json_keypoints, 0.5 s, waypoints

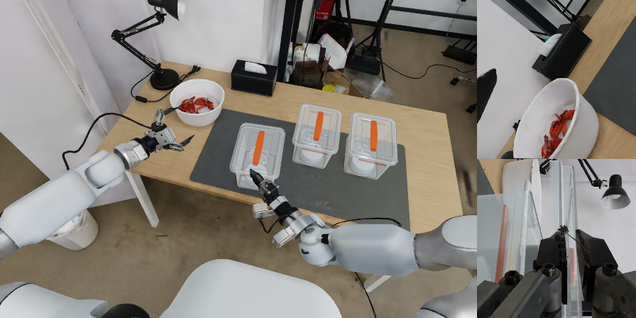R 519 98 167, 65 76 0, 0 0 100, 10. L 605 340 248, 90 -40 -18, -39 -54 -74, 100. Camera 37 7 924, 56 16 -81, 26 -97 -1
{"right": {"points": [440.6, 7.3, 166.5, 518.8, 98.3, 151.4, 518.9, 98.2, 181.8]}, "left": {"points": [497.6, 387.9, 269.5, 581.7, 306.9, 203.3, 629.0, 372.5, 292.6]}}

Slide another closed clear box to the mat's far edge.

{"right": {"points": [442.1, 5.2, 151.1, 520.5, 96.1, 141.0, 520.5, 96.1, 161.0]}, "left": {"points": [497.5, 387.7, 269.5, 581.5, 306.7, 202.8, 629.1, 372.8, 292.7]}}
